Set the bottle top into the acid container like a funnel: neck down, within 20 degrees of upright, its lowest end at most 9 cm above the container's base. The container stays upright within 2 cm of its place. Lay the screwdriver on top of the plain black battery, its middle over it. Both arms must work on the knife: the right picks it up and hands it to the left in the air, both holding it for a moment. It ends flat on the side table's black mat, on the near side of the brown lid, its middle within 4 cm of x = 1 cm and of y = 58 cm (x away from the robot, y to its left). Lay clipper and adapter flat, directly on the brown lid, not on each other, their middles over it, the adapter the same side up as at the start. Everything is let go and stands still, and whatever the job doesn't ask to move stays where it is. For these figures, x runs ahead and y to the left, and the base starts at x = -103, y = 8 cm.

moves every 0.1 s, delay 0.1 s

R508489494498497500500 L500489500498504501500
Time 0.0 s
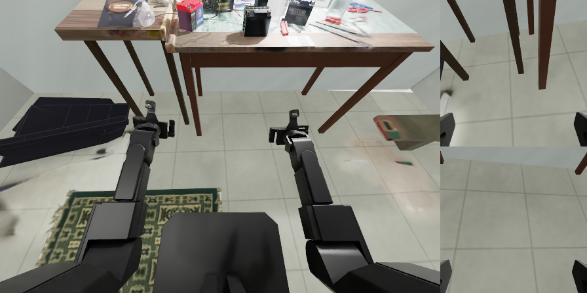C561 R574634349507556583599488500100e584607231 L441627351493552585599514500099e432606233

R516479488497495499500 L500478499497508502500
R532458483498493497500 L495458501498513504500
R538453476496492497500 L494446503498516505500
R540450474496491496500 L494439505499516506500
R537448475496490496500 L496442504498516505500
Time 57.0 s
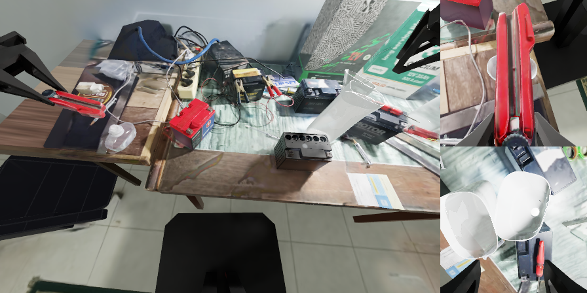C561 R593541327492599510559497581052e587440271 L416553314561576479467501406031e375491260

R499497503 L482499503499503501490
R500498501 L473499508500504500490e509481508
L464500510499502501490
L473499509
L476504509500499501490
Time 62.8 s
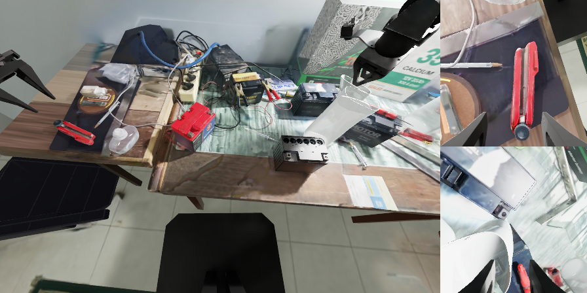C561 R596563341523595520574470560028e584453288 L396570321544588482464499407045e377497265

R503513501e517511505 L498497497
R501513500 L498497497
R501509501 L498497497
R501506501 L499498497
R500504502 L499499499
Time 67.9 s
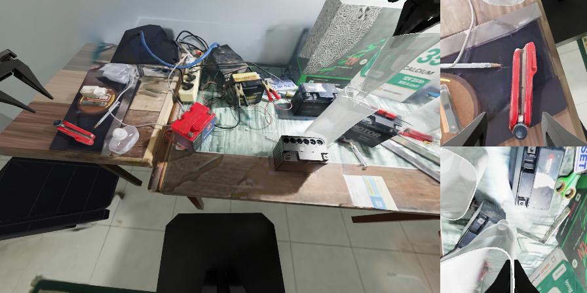C561 R594539339503600506483495598003e604455276 L396569321544588483464499407045e377497264

R500489497500482503498
R498489496501482504498
R498489495501482503498e526516489
R497491493501481503498e522513489
R494492490500479501498
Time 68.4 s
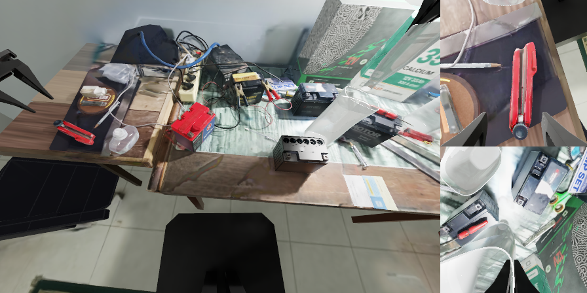C561 R596533338501600508453494588003e616461271 L396569321544588483464499407045e377497264

R493493488499479503498
R496495486498479502498e496482483
R502492486500479498498e490474480
R506485488501481495498
R500487488500481498498
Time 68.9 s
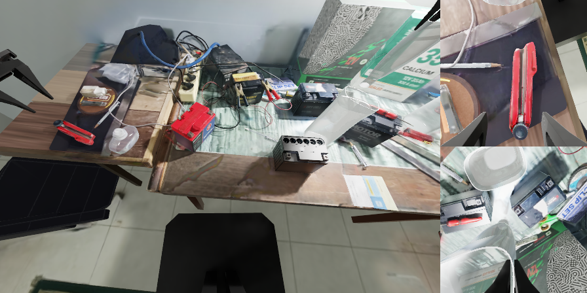C561 R594529335495600506424492565003e617458266 L396569321544588483464499407045e377497264

R501491488500480497498
R500490487500480497498
R499490487500481497498
R499492487500481496498
R498493486499481496498
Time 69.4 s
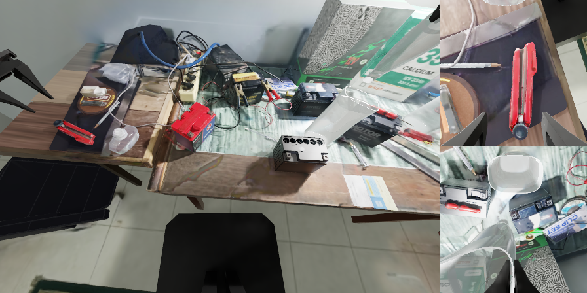C561 R593525331498600504406497534003e616454260 L396569321544588483464499407045e377497264

R498494486499481496498
R498493487500481496498
R498493486500481496498e496489485
R498493486500481496498e494487485
R499493486499482494498
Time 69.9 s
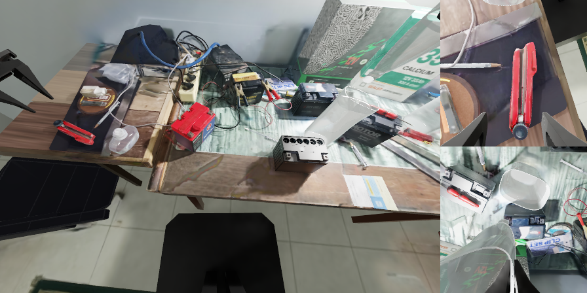C561 R590523326502600503400502500003e615451255 L396569321544588483464499407045e377497264

R497492488499481495498
R498494488499481496498
R499493489500481497498e495490487
R499494489499481498498e494490487
R502494489498482497498
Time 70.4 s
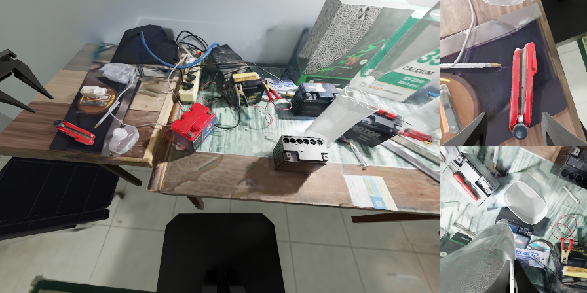C561 R588521321507600502407507465003e614449252 L396569321544588483464499407045e377497264

R501495493498481498498
R501495494498482499498e497495494
R502495497499482500498e494493496
R506494498498483499498
R506494499498483499498
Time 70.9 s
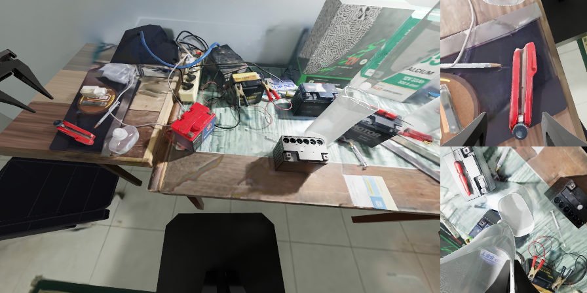C561 R587521318509600499426506433003e612447251 L396569321544588483464499407045e377497264

R506496499498483500498e495496501
R504498499497482501498e491493503
R508499499496484498498
R506497500497483499498
R504500499497483500498e492496508
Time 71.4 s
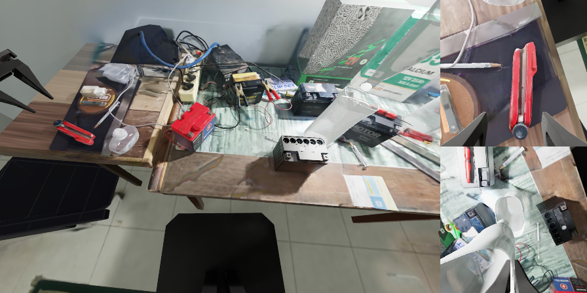C561 R587519317509599495453500412003e610446253 L396569321544588483464499407045e377497264

R504500500498486501498e488492505
R508498500498491497498
R505497501500496498498
R504500500
R504501499
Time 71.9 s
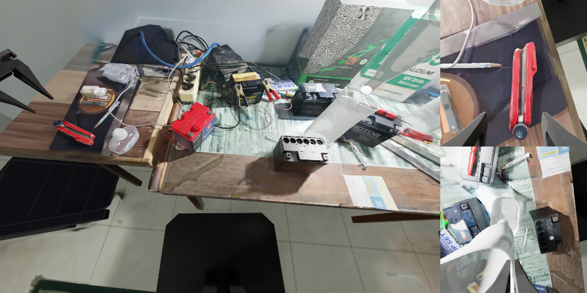C561 R588519317510599495467498406003e607445255 L396569321544588483464499407045e377497264

R504501499
R503501499
R504501499
R502500499
hold
hold
